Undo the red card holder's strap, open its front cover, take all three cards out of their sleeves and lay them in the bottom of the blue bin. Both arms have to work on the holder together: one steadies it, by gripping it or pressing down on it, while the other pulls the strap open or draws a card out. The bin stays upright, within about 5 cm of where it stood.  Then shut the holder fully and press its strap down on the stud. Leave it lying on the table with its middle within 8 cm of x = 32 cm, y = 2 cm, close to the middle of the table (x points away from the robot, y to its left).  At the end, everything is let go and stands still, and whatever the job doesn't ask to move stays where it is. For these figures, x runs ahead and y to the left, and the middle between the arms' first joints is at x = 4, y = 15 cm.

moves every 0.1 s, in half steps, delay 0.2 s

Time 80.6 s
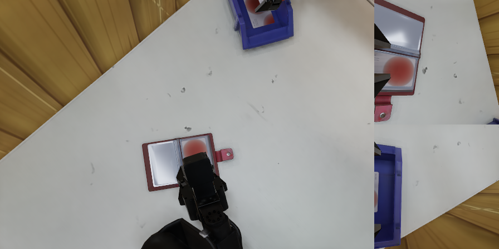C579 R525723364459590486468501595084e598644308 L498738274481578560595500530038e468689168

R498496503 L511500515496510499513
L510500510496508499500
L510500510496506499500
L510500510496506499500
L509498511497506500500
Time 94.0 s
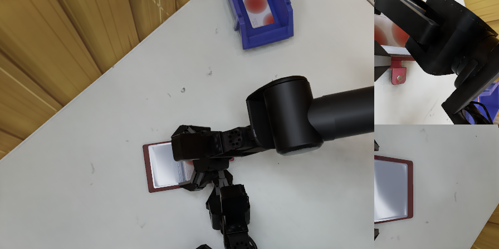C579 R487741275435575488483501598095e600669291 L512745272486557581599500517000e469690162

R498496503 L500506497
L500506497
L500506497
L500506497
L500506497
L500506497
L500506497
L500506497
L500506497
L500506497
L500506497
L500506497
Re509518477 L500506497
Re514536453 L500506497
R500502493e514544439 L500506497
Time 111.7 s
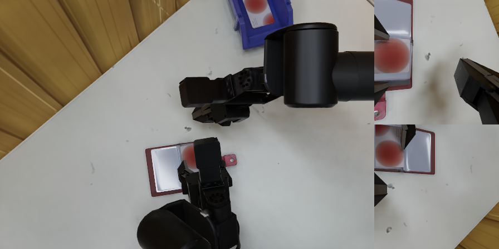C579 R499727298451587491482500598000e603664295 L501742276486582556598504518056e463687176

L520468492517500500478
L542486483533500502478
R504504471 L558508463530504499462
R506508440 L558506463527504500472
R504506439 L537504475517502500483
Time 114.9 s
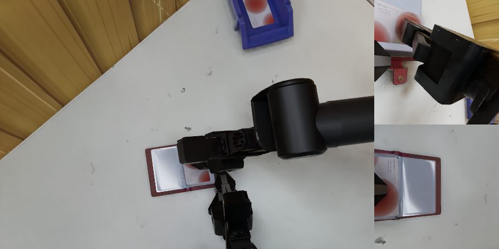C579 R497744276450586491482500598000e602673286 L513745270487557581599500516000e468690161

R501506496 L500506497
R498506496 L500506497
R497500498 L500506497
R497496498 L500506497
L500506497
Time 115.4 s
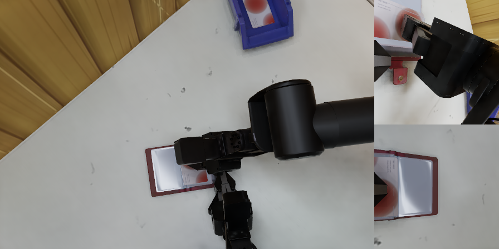C579 R496743276450586491482500598000e601674286 L513745270487557581599500516000e468690161

R498494499 L500506497
R494490498 L500506497
R488486499 L500506497
R487486501 L500506497
R492490501 L500506497
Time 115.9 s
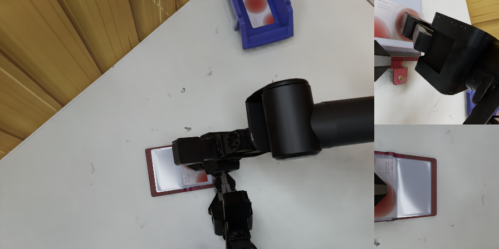C579 R495743275451587491482500598000e599675286 L513745270487557581599500516000e468690161

R496494499 L500506497
R498496499 L500506497
R498496499 L500506497
R498496499 L500506497
L500506497
L500506497
L500506497
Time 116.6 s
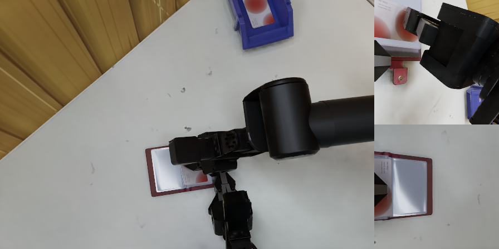C579 R494742275451587491482500598000e598675286 L513745270487557581599500516000e468690161

L500506497
L500506497
L500506497
L500506497
L500506497
R490504500500502500500 L500506497
R481508499 L500506497
R486514500 L500506497
R496518499 L500506497
R498512496 L500506497
R499508494 L500506497
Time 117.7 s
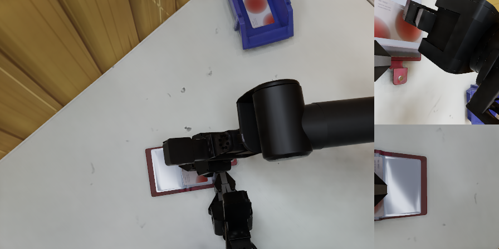C579 R491743275450586492483500599000e596676285 L513745270487557581599500516000e468690161

R498506496 L500506497
R497506498 L500506497
R495506497 L500506497
R495506497 L500506497
R498500499 L500506497
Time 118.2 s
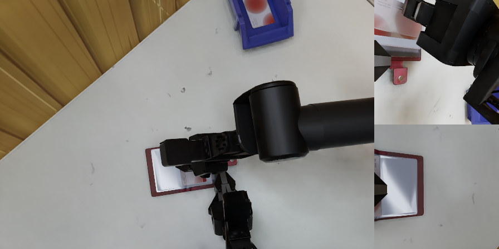C579 R489742275450586492483500599000e594677285 L513745270487557581599500516000e468690161

R502494501 L500506497
R514494505 L500506497
R523494506 L500506497
R518504506 L500506497
R506508499 L500506497
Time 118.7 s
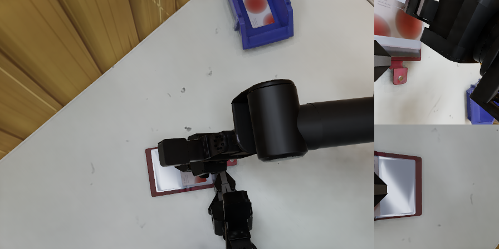C579 R490741275451587491483500599000e594677285 L513745270487557581599500516000e468690161

R500514497 L500506497
R500518497 L500506497
R501512496 L500506497
R499506494 L500506497
R496506495 L500506497
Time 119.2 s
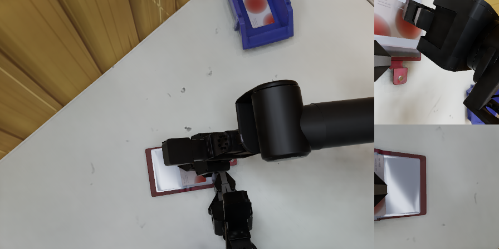C579 R491743275450586492483500599000e595677285 L513745270487557581599500516000e468690161

R495506497 L500506497
R497506498 L500506497
R497506498 L500506497
R500500500 L500506497
R502494501 L500506497
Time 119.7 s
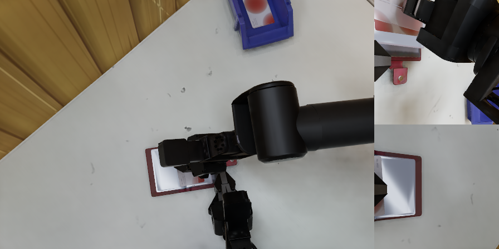C579 R489742274450586491483500599000e594677285 L513745270487557581599500516000e468690161

R500480503501502498525 L500506497
R498468503500502500525 L500506497
R491482499498500513531 L500506497
R490502497497500522518e542486503 L500506497
R507518493496500512510e536488501 L500506497
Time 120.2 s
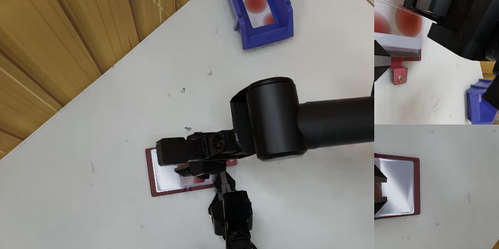C579 R487737275447584492484500599027e594677285 L513745270487557581599500516000e468690161

R508518496497500510515 L500506497
R499514494497500518513 L500506497
R506518495497500515508 L500506497
R511516495497500505528 L500506497
R508508499498500499526 L500506497
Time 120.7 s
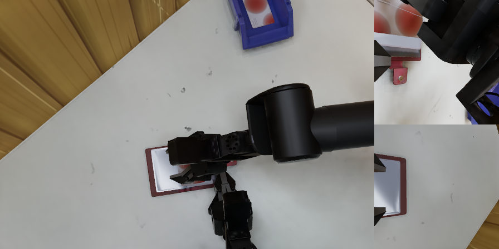C579 R486739274435575490484500599047e601675284 L513745270487557581599500516000e468690161

R504502501500500500540 L500506497
R503502502501500498527 L500506497
R503500502501500498516 L500506497
R500498500 L500506497
L500506497
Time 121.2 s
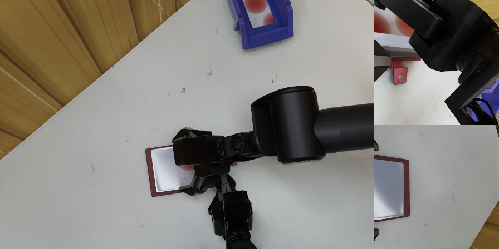C579 R487740273434575489484500599096e603675283 L513745270487557581599500516000e468690161

L500506497
L500506497
L500506497
L500506497
L500506497
L500506497
L500506497
L500506497
L500506497
L500506497
L500506497
L500506497
R491510496499496502500 L500506497
R483518493499492502500 L500506497
R485522494500494500500 L500506497
R490516497 L500506497
R497516498 L500506497
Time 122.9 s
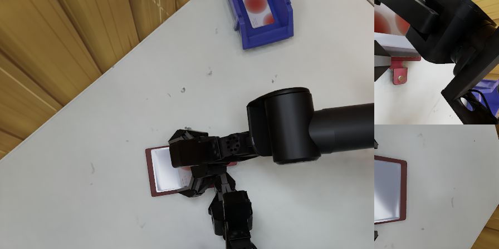C579 R484742272434574487480500598097e601676283 L513745270487557581599500516000e468690161

R500516500 L500506497
R503516500 L500506497
R503514500 L500506497
R503514500 L500506497
R506506499500498500492 L500506497
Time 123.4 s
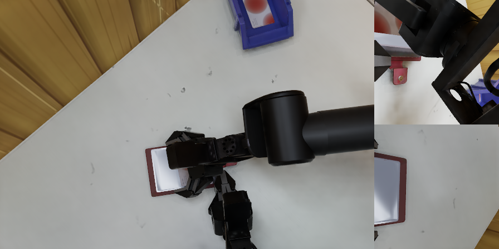C579 R483745272434574487480500598097e600676283 L513745270487557581599500516000e468690161

R510500500500498500492 L500506497
R509500501500500500477 L500506497
R506500499498500499481 L500506497
R503500500500500500487 L500506497
R503502500501500498488 L500506497
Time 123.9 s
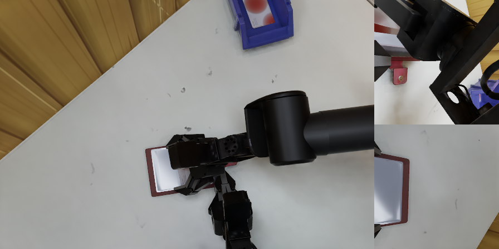C579 R484745272434574486480500598085e600676283 L513745270487557581599500516000e468690161

R503502500501500498488 L500506497
L500506497
L500506497
L500506497
L500506497
L500506497
L500506497
L500506497
L500506497
L500506497
L500506497
L500506497
L500506497
L500506497
R492498501500504500490 L500506497
R483496503500510500490 L500506497
R476492500499506502490 L500506497
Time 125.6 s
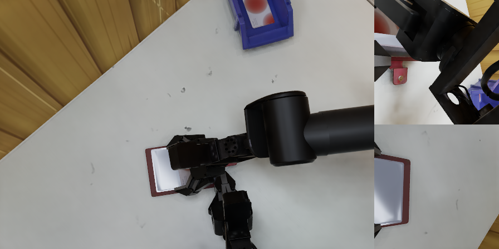C579 R485746272435574487480500598084e600676283 L513745270487557581599500516000e468690161

R473490493 L500506497
R471492496 L500506497
R467492494 L500506497
R462486495 L500506497
R457480494 L500506497
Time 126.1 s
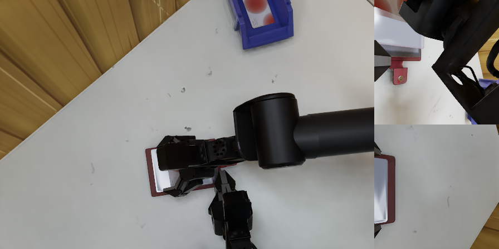C579 R478744271434574489483500599084e595679282 L513745270487557581599500516000e468690161

R466464517 L500506497
R478452538 L500506497
R480442549 L500506497
R487446552 L500506497
R494448557 L500506497
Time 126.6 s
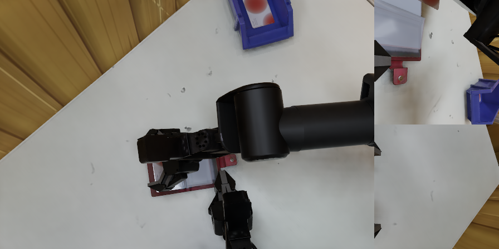C579 R471735276434574488483500599084e588678285 L513745270487557581599500516000e468690161

R497458552 L500506497
R512472555501500498490 L500496497
R529484560502498494490 L500486497
R530488561502498494490 L500480497
R532492559501498496490 L483474490498490499500
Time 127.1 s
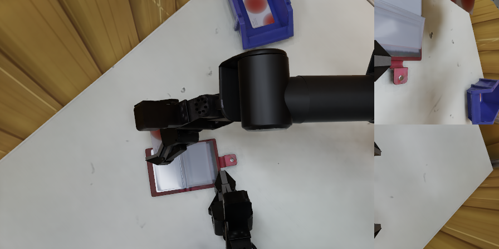C579 R473726289436576488482500598084e589672291 L514745269487558580599500515000e468690160

R537494563501500496490 L463476479494480498500
R540496565503500495490 L460478474492478497500
R539496562503498495490 L460480474494478498500
R541498563502498494490 L457484474494478498500
R541498563502498494490 L457486474494478498500
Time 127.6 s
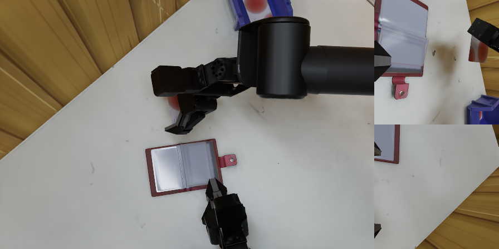C579 R482725303440579487479500598084e595665297 L506740263476562575595500530000e467689156

R541498563 L450492477498480499500e503496468
R541498563502498494490 L446500479501482498500e501494464
R542498562502498494490 L442504478501482498500
R538494564503498495490 L442502481500482500500
R543498564502498494490 L443502480500482500500
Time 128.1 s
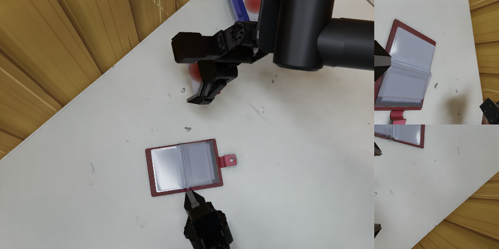C579 R492724317444582487477500597084e600658301 L495740257466565568590500544000e467688150

R539498562501500496490 L445502481502484501500
R542498562502500494490 L462512485500488500500
R542498562502498494490 L477520494500494500500
R541496563503498495490 L486524495500496500500
R542498562502498494490 L490512497
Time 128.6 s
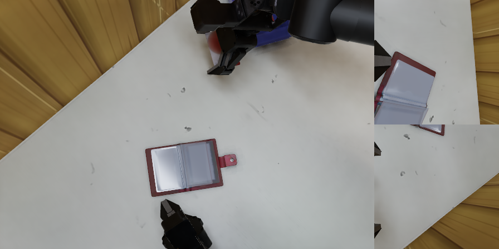C579 R502724332448584486475500597084e603652303 L483742253458565564583500555000e465686145

R542498562
R541496563501500496490 L498494503
R544496563502498494490 L499496504
R539496562503498495490 L499496504
R538498557503500495490
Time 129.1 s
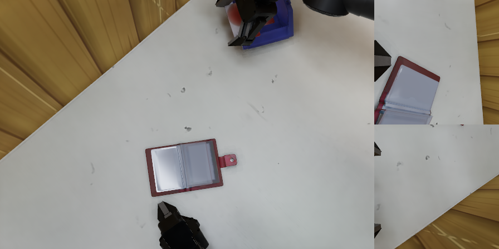C579 R513723347453587486472500596084e603649305 L482745252457565563583501556000e466686145

R523498536
R519498528500498497490
R519498528
R516498529
R514498522501500498490
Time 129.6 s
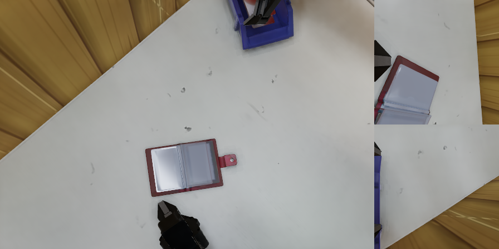C579 R521722359456589486470500596084e601647306 L482745252457565563583500556000e466686145

R510500517
R507500515
R506500512
R507500510498498499490
R507500510
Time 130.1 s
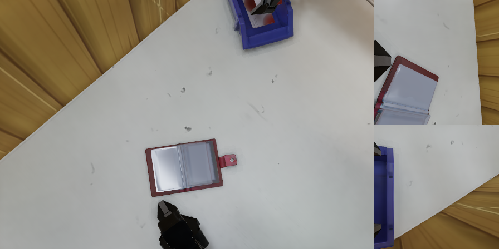C579 R523722363457589487471500596084e600647307 L481744253457565563583500556000e466686145

R505498511
R504498508
hold
hold
hold
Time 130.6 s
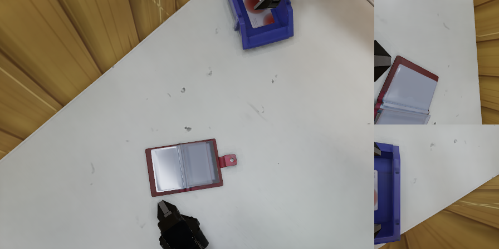C579 R525722365458590486470500595084e598648307 L481744253457565563583500556000e466686145

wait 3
R498530499501500498490
R498560499
R499556494
R504556498
R502564501
R504556498
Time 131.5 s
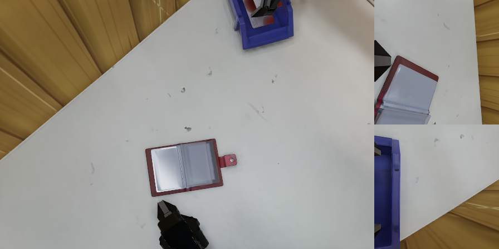C579 R524731365458590487469500595084e594651306 L481744253457565563583500556000e466686145

R504548498
R502550501
R501544498
R502530501
R500516503
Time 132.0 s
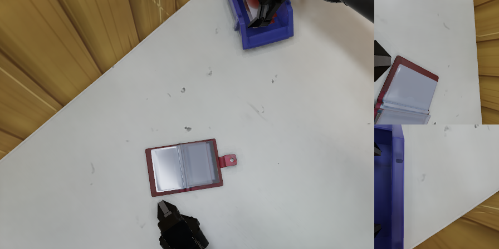C579 R525746365458590486469500595084e585657305 L481744253457565563583500556000e466686145

R500508500
R500502500500500500514
R502502501500500500511
R502500501500500500508
R500500500
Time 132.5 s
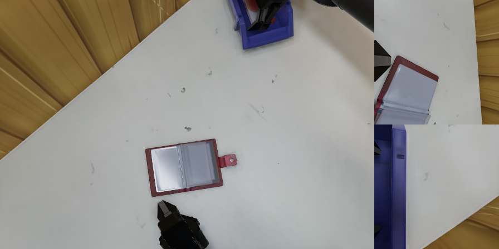C579 R525748365458590486470500595093e582658304 L481744253457565563583500556000e466686145

hold
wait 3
R500498500
R500468500
R502438501
R500414503
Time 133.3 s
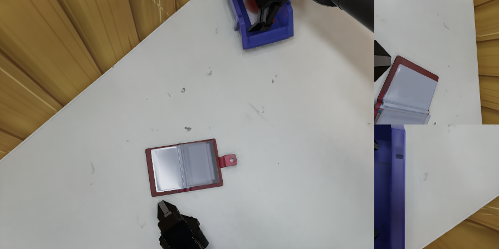C579 R525746365459590486470501595094e585656305 L481744253457565563583500556000e466686145

R498408499
R498408499
R497410500
R495448472502502501488
R492484443502502501488
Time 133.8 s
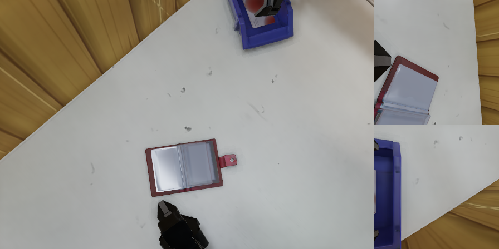C579 R525724365459590486470501595094e598649306 L481744253457565563583500556000e466686145

R496508426498500499491
R496508429500502500486
R496506429501502498488
R498506430500502497492
R495504431498502499486
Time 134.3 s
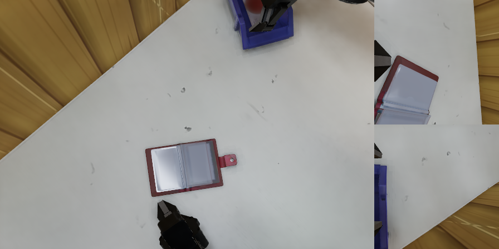C579 R523723349458590489473500596073e608644304 L481744253457565563583500556000e466686145

R496504429500502500487
R495506431500502500491
R496506429498502499486
R496504429498502499488
R497504432500502500492
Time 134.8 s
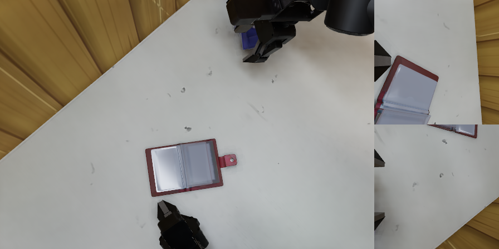C579 R521724332458590490476500597056e614642302 L481744253457565563583500556000e466686145

R497506432500502500486
R495506428498502499487
R495504431498502499492
R494504432500502500486
R493504427500502500487
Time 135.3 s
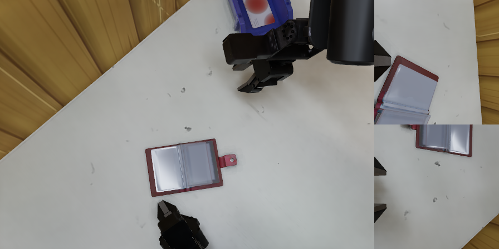C579 R520725314458590491479500598036e616642300 L481744253457565563583500556000e466686145

R493504427498502499491
R492504428498502499486
R492504428500502500487
R494504429499502502492
R494508429499502502485e497540480
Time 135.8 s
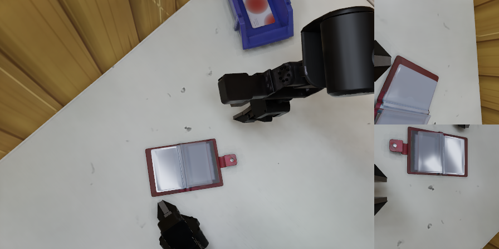C579 R519726299459591493482499598017e616646299 L481744253457565563583500556000e466686145

R494510432498502499487e493546478
R493510434497502500495
R495504462
R497516476
R496524485
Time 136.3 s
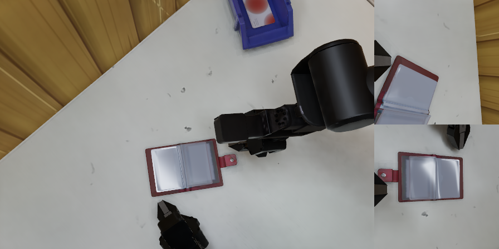C579 R517728282458591494484500599000e615655295 L481744253457565563583500556000e466686145

R498528482
R498522486
R498518489
R499516492
R500514493
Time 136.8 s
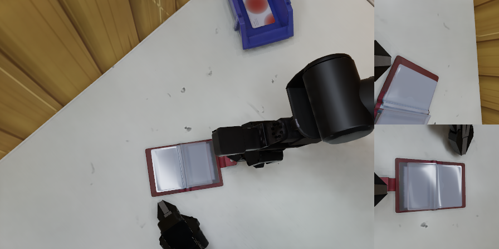C579 R517733279458591494484499599000e614658293 L481744253457565563583500556000e466686145

R499514494
R497514493
R499512492
R501506496
hold
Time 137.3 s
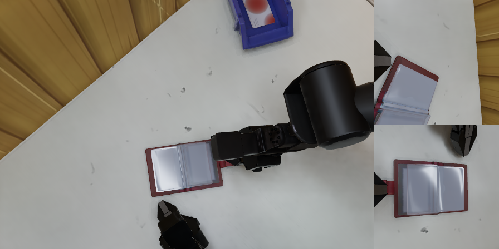C579 R516736277458591494484500599000e613660292 L481744253457565563583500556000e466686145

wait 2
R497522500
R493542500498500499500
R497540493
R500526497
R503520500
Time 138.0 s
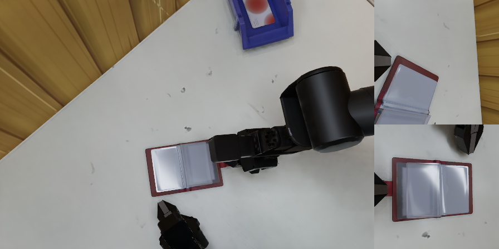C579 R516743277459591493484500599000e613662291 L481744253457565563583500556000e466686145

R503520500
R504514498 L500500510
R502508497 L501502523
R502508497 L498498533
R502508497 L498494538
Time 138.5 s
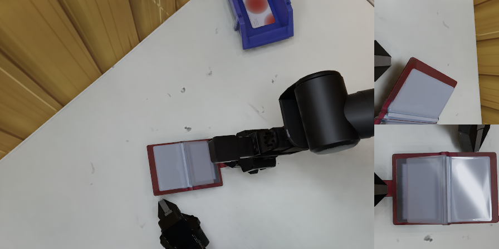C579 R516745278458591493483500599000e612662291 L482744255457565563583500556000e466687147

R502508497 L506480526503508500500
R502508497 L515470513503516500500
R502508497 L526468509500522500500
R502508497 L535470510500524500500
R501500498 L537476509500524500500
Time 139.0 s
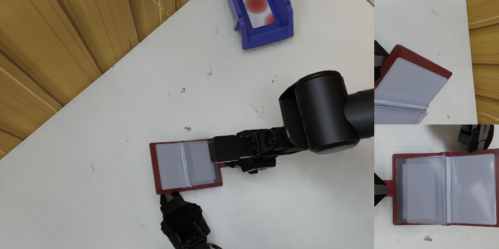C579 R516745278458591493483500599000e612662291 L485739260463565567588500548000e464687151

R500494497 L539482508500524500500
R500488497 L539490508502522501500
R497482498 L539496508500520500500
R502478501 L544506507500516500500
R509476504 L550512509500512500500e523514509
